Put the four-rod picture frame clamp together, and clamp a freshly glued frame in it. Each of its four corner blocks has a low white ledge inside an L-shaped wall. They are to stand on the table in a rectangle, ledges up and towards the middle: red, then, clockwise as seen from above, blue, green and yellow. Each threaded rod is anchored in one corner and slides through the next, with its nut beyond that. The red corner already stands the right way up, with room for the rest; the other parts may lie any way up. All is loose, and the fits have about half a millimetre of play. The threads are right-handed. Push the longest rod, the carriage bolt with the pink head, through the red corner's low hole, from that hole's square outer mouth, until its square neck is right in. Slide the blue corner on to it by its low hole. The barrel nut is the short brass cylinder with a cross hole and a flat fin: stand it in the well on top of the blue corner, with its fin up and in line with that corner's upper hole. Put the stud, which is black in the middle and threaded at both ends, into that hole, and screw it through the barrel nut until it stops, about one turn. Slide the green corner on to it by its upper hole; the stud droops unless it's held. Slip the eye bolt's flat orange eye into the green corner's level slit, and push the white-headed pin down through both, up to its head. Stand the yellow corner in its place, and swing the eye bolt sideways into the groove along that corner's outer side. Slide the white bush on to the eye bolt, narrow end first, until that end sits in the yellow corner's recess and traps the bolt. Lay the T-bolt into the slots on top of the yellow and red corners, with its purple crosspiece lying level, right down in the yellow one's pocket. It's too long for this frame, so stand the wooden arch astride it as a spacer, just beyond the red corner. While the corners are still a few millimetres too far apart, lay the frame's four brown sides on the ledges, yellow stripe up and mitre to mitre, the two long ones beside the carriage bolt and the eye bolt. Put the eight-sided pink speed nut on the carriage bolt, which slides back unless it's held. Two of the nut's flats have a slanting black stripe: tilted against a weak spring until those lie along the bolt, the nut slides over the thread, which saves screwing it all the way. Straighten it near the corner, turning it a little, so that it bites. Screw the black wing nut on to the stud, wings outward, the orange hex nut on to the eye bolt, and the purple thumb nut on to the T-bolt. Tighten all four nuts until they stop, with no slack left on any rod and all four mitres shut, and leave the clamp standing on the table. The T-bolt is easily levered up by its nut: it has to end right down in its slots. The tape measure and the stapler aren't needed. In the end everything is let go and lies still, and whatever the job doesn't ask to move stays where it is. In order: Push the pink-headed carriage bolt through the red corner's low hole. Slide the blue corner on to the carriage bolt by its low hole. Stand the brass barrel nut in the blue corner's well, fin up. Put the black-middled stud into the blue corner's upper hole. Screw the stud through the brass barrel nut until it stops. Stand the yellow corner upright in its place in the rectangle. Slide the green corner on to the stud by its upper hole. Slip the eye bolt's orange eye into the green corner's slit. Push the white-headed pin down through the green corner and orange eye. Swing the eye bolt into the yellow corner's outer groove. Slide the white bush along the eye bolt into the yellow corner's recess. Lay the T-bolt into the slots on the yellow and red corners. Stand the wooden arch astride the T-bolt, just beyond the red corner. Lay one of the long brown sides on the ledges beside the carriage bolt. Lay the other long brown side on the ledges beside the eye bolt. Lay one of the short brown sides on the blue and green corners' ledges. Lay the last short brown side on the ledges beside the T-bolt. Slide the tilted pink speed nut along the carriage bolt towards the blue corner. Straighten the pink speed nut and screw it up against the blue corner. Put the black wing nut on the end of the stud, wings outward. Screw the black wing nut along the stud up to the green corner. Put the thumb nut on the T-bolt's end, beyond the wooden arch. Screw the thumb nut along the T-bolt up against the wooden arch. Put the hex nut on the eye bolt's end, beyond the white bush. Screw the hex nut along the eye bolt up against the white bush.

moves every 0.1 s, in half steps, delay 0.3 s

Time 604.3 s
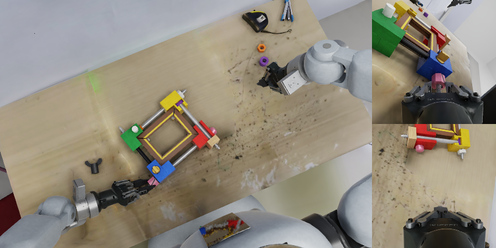C578 R556779341465593514444467576000e650665288 L476805268587538532550435443031e398694207

hold
hold
hold
hold
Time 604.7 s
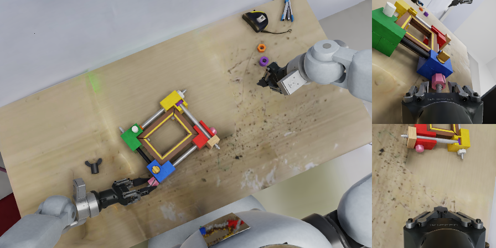C578 R556779341465593514444467576000e650665288 L476805268587538532550435443043e398694206

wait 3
L502498501497502503500
L503496503496506505500
L504494506494512508500
L504500502490514513500
L505500504492512510500
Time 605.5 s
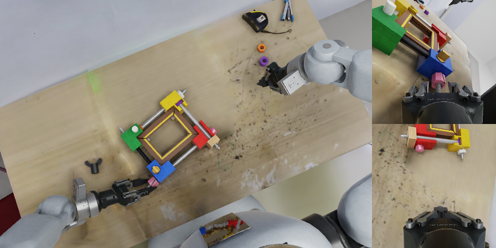C578 R556779341465593514444467576000e650665288 L476805268587540530550434443043e398693206

L504502500493508506500
L502504496497504503500
hold
L503500499500502500480
